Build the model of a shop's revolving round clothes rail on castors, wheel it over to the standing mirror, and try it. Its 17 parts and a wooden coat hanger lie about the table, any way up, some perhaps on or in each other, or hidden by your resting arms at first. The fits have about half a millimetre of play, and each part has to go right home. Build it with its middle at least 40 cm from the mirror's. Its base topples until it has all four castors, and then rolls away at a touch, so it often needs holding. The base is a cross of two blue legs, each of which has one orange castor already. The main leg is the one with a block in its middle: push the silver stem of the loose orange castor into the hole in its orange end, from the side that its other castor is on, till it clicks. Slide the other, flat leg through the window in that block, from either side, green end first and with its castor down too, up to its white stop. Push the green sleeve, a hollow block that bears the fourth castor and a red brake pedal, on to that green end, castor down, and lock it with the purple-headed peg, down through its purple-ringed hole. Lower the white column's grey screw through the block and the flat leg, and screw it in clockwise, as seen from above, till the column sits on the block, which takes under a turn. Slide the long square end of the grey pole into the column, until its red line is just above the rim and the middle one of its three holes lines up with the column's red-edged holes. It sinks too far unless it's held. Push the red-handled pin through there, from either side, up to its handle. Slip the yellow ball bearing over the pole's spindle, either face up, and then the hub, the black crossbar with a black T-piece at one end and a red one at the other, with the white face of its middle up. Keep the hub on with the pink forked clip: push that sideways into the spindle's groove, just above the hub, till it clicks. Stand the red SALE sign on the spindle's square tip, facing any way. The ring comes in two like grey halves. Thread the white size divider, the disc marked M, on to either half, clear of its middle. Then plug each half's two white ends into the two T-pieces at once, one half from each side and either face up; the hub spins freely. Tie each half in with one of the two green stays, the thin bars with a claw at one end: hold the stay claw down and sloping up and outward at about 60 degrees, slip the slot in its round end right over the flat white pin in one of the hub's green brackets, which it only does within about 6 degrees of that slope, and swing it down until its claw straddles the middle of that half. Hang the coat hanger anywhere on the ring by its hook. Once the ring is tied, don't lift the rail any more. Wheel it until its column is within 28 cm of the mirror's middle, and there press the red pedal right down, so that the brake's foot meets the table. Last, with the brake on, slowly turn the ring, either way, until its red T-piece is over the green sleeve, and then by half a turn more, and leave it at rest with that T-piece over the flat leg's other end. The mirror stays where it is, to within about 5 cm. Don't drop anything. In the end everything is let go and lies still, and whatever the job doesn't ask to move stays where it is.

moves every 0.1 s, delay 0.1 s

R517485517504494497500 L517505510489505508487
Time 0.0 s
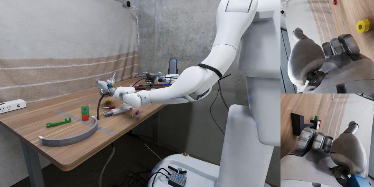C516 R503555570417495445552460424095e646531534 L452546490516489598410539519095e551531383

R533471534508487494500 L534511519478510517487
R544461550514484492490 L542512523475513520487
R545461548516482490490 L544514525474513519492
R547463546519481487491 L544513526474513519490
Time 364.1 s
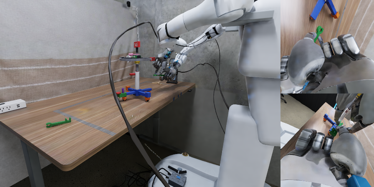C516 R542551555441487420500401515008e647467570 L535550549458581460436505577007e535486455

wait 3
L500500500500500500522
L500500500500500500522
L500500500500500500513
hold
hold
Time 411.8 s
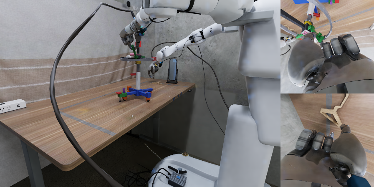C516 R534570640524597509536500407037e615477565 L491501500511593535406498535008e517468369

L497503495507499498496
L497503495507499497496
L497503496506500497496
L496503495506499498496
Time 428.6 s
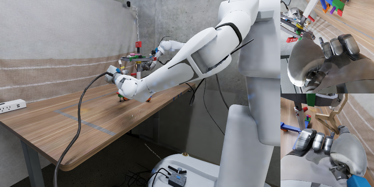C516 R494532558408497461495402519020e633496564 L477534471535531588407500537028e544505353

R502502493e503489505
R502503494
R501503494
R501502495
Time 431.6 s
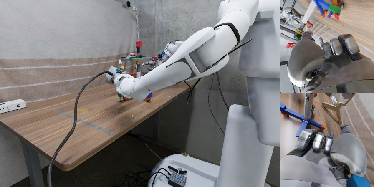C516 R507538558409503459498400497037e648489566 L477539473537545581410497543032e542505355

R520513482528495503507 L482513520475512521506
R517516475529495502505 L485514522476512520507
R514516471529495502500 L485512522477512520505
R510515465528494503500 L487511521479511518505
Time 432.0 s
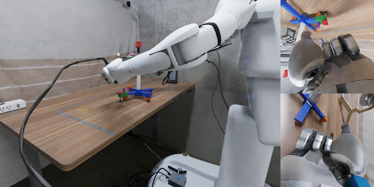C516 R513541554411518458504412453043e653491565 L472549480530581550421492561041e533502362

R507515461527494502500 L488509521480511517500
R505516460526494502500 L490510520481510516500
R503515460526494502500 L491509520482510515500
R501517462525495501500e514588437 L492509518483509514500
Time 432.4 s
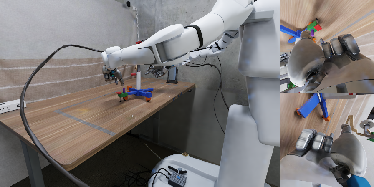C516 R514544541413531461515441421044e652502559 L468556486513597518433495574044e525500373

R502518469525499502500e511572441 L493509518484509513500
R502524471522500501500e501545456 L496504511491505508500
R497521465521497501500 L500498506498502502500
R494517464521496501500
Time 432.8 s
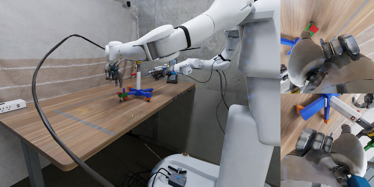C516 R512547529413540472520477405044e653525542 L466559492500600501441500581044e520499382

R492515464522496501500e487519476
R494510477512497500500e492512484
R499509489
R501503500
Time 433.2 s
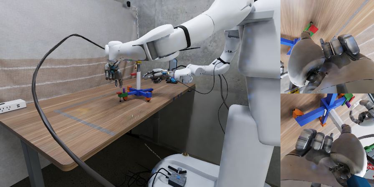C516 R510551518414545478525500403044e649531535 L466559492500600500441500581044e520499382

hold
hold
R492506498500495500500 L499509499
R484509497500490500500 L498517498500499500500
R487507501501493500500 L500516498
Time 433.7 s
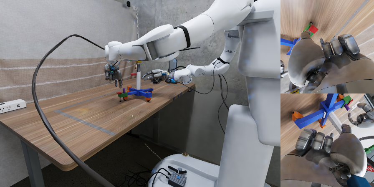C516 R508553517415545473530498405044e649531535 L465560492500600501441499581044e520499382

R489504502501496500500e501506491 L501515498
R489505497501496500500e502510485 L500513499
R491507499499498500500 L501513498
R494505500 L501510499499499500500
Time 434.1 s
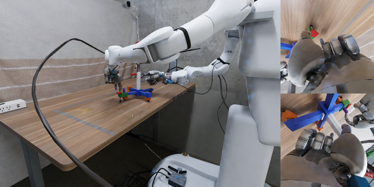C516 R503555516417546467537500407044e648531535 L465566491500600500440500580044e521500383

R494502499 L501508500
R492501498 L501508500
R492502496e498507488 L501509500
R492502496e499508487 L501509499
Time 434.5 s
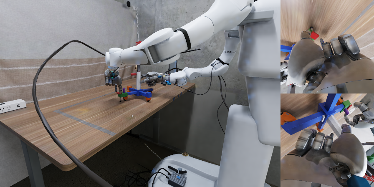C516 R501557516417546467537500407044e646532533 L465568491500600500440500580044e521501383

R495503498 L502508500
R498502500 L501505500
L501503500
R500500501500499500460 L501501500500500500460
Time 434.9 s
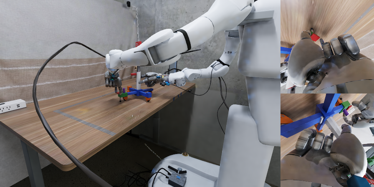C516 R499557515417545467537500407044e646534530 L465570491500600500440500580044e521502384

R500500501500499500460 L501501500500500500460
R500500501500500500474 L501501500500500500477
R500500501500500500474 L501501500500500500477
R500500501500500500474 L501501500500500500477
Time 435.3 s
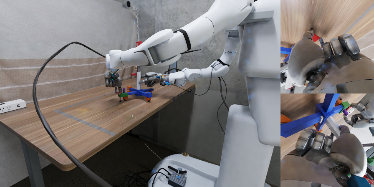C516 R499557515418545466538500408028e646534530 L465570491500600500440500580027e521502384

hold
hold
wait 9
R500502501
hold
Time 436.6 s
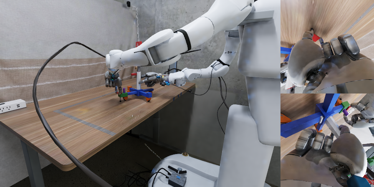C516 R499557515418545466538500408028e646534530 L465570491500600500440500580027e522502384

hold
hold
R500507500
R500508500
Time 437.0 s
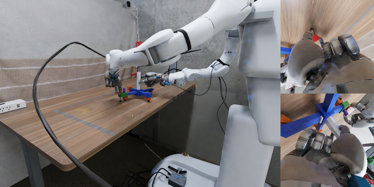C516 R499557515417545465538500408028e646534530 L465570491500600500439500580027e522502384

R501508500
R501508500
R501508500
R502508500
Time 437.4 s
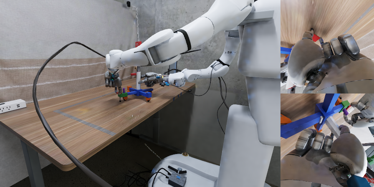C516 R499557515417544465538500408028e645534530 L465570491500600500439500579027e522502384

R502508499
R502508499
R502508499
R502509499
R502509499
R502509499
R502509499
R502509499
R502509499
R502509499
R502509499
R502509499 L500498500
R502509499 L500496500
R503509499 L500494500
R503509499 L500492501
R502509500 L500491502
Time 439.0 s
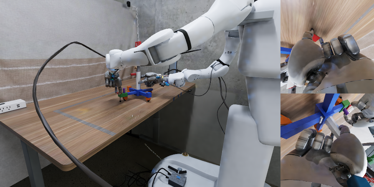C516 R498557515417543465538500408028e645534530 L465570490500600499439501580027e521502383

R502509500 L499489503
R502509500 L498489503
R502508500 L498488504
R502508500 L498490504
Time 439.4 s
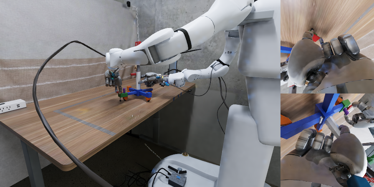C516 R498557515417543465538500408028e645534530 L465569490500600498440501580027e521501383

R502509500 L498491504
R502509500 L498492504
R502509500 L498493504
R502509500 L498493504
R502509500 L498493504
R502509500 L498493504
R503509500 L498493504
R503509500 L498494503
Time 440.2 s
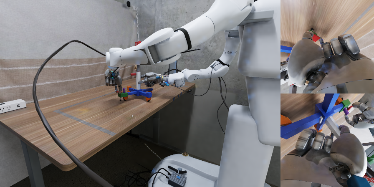C516 R498557515417543466538500408028e645534530 L466568490500600498440501580027e521501383

R502509500 L498495503
R502510499 L498496502
R503510499 L498496502
R503510499 L498496501
R503510499 L498497501
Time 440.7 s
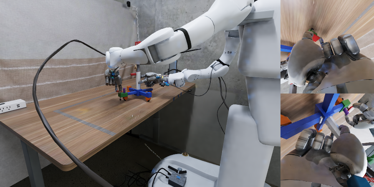C516 R498557515417543466538500408028e645534530 L466568490500600499440501580027e521501383

R503510499 L498497501
R503510498 L498498501
R503510498 L498498501
R503510498 L498498501
R503511498 L498498501
R503511498 L498498501
R503511498 L499498500
R503511498
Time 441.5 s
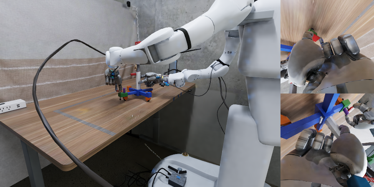C516 R498557516417543466538501408028e645534530 L465567491500600499440501580027e521501383

R503511498
R503510498
R503510498
R503510498 L499500500500500500520
R503510498 L499500500500500500520
R503510498 L499500500500500500514
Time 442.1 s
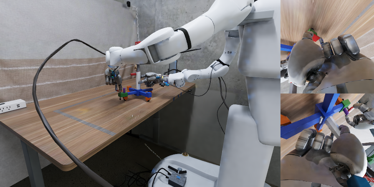C516 R498557516416543466538501408028e645534530 L465566491500600500440500580033e521501383

R503510498 L499503498
R503510498 L499503498
R503510498 L499503498
R503510498 L499503498
R503510498 L500503497
R503510498 L500503497
R503510498 L500497498
R503509498 L499492497
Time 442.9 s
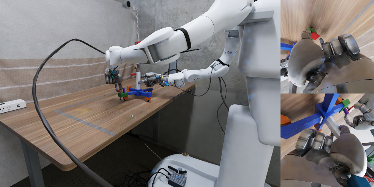C516 R498557516416543466538501408028e645534530 L466566491500600500440500580041e521501383

R503509498e504504492 L498493498
R503510498e504505491 L497494497
R503510498 L498495496
R503510497 L497494496
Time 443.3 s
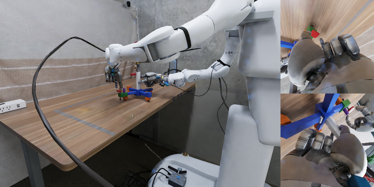C516 R498557516417544466538501407028e646535528 L466562491500600500440500580041e521500382

R503509497 L497494497
R503509497 L497494497
R503510497 L497494497
R503510497 L497496497
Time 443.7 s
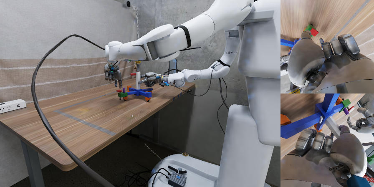C516 R498557516417544466538501407028e646535528 L465559491500600500440500580041e520499382

R503509497 L498499497
R503509497e503503494 L499501497
R503510497e503503494 L499502497
R503510497 L499503498
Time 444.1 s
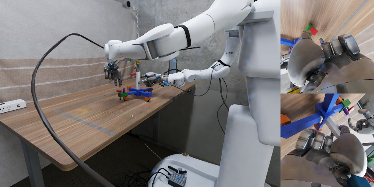C516 R498557516417544466538501408028e646535528 L465558491500600500440500580041e520498382

R503509497 L499503497
R503509497 L499503497
R503510497 L499503497
R503510496 L499503497
R503509496 L499503497
R503509497 L499503498
R503510497 L499502499
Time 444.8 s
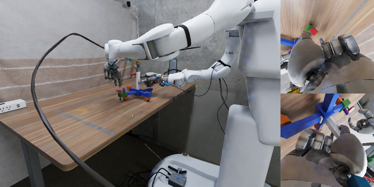C516 R498557516417544466538501407028e646535527 L465558491500600500440500580041e520498381

R503510497 L500502499
R503509496
R503509496
R503510497
R503510497
R503509496
R504509497
R504508498 L500500500
R505507500
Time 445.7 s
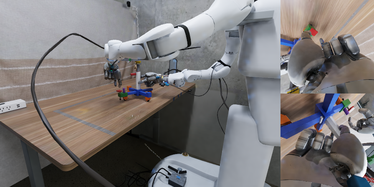C516 R498557516417544466538501407028e647535527 L465558490500600500440500580041e520498381

R506507502 L501499501
R509507505 L502499504
R510507506 L504499506
R512507510 L506499508
